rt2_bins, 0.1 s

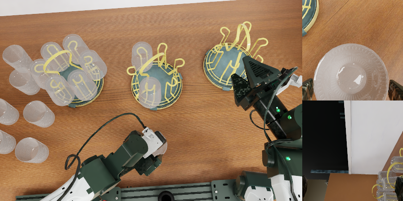R 283 -197 338, 90 43 1, 1 0 -100, 93. L 147 37 103, 38 -54 -75, -81 -59 1, 79. Camera 15 32 903, 34 0 -94, -6 -100 -2

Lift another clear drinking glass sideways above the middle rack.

0 128 128 128 128 128 128 1 128 128 130 127 127 128 42
